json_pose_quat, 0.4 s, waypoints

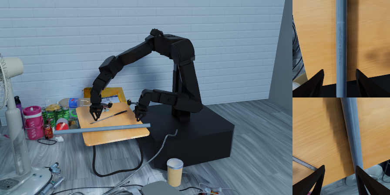R 617 8 73, 4 13 -99, 40 91 13, 55. L 369 102 74, 35 -5 -93, -17 -99 -1, 55. Base. Camera 845 1595 790, -32 -88 -34, -94 34 0
{"right": {"position": [0.617, 0.008, 0.073], "rotation": [0.005, 0.207, 0.976, 0.068], "gripper": 0.055}, "left": {"position": [0.369, 0.102, 0.074], "rotation": [0.012, 0.980, -0.083, 0.182], "gripper": 0.055}, "base": [0.000, 0.000, 0.000]}

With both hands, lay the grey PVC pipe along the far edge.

{"right": {"position": [0.597, 0.058, 0.077], "rotation": [0.004, 0.090, 0.992, 0.087], "gripper": 0.056}, "left": {"position": [0.362, 0.102, 0.071], "rotation": [0.012, 0.981, -0.083, 0.173]}}
